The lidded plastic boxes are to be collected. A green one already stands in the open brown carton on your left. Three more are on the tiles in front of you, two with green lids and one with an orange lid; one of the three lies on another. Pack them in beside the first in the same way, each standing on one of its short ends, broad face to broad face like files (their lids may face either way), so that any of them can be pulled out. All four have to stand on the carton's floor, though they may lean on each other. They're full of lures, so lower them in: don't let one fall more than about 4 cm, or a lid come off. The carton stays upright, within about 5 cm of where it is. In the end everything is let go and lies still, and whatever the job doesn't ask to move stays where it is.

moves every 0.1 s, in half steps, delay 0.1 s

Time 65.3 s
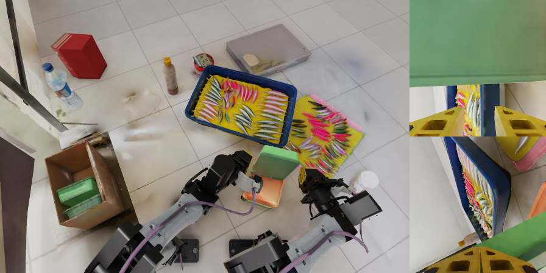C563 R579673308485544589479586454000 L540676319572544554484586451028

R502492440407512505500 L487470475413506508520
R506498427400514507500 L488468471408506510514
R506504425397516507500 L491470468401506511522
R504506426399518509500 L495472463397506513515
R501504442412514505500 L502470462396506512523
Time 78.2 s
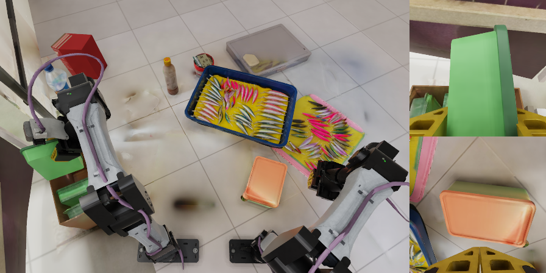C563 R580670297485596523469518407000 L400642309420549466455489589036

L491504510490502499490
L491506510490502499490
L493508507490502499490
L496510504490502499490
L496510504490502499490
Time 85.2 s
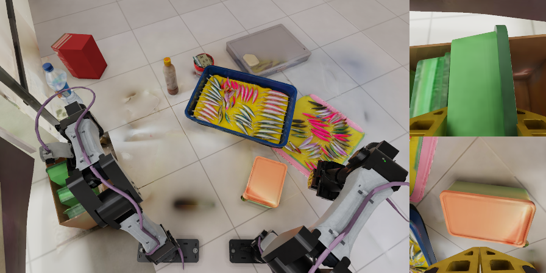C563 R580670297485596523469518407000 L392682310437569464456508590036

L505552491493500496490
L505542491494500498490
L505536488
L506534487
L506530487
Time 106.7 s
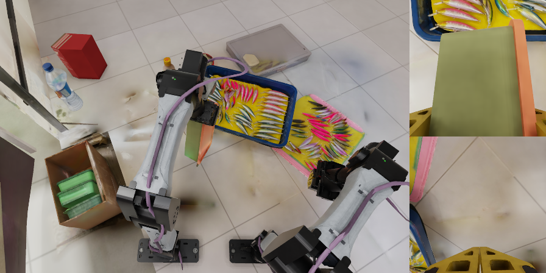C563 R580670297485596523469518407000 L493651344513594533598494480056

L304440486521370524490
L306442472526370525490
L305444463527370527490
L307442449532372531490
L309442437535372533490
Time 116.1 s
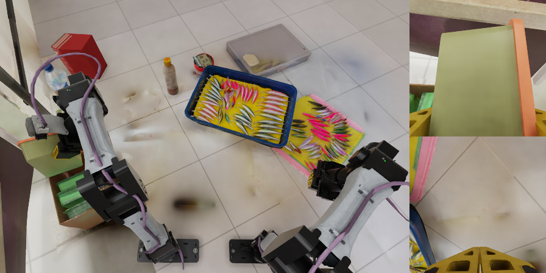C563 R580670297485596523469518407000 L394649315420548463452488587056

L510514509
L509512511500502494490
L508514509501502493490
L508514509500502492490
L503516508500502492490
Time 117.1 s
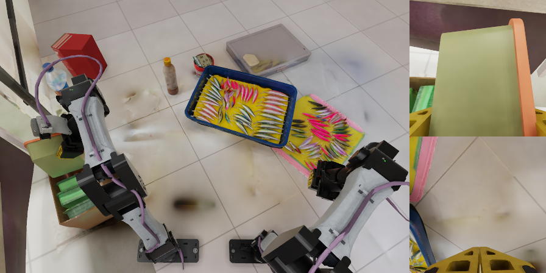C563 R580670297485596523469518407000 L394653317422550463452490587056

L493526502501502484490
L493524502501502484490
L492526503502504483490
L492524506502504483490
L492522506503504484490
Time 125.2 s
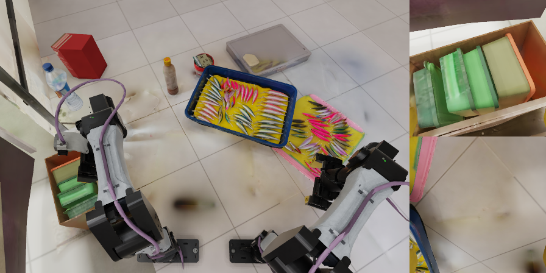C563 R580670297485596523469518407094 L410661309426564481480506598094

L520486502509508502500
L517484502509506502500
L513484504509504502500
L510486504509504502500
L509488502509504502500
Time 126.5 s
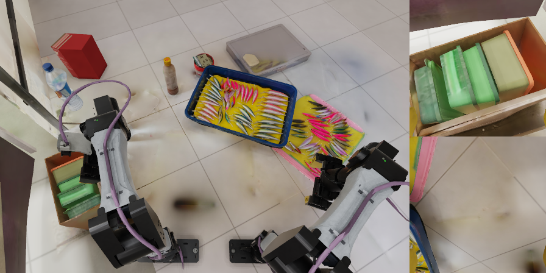C563 R580670297485596523469518407094 L413660309425564484483504598094

L503492503506502500500
L503498503
hold
hold
hold
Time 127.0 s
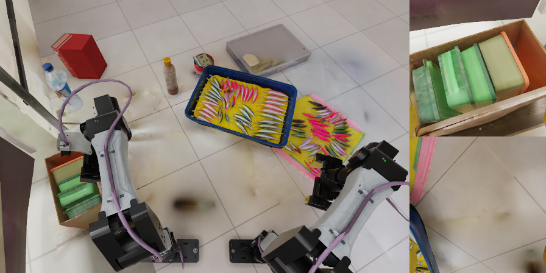C563 R580670297485596523469518407094 L413659309425564486483502599094

hold
hold
hold
hold
hold
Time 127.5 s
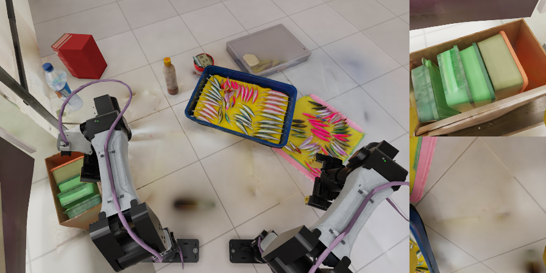C563 R580670297485596523469518407094 L413659309425565486483501599094

hold
hold
hold
hold
hold
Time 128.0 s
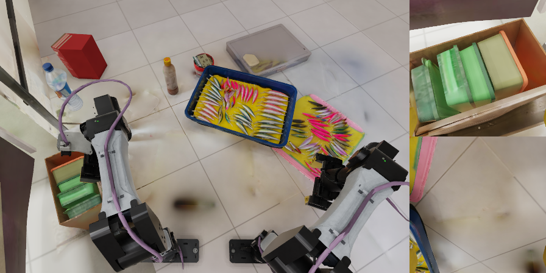C563 R580670297485596523469518407094 L413659309425565486483501599094

done
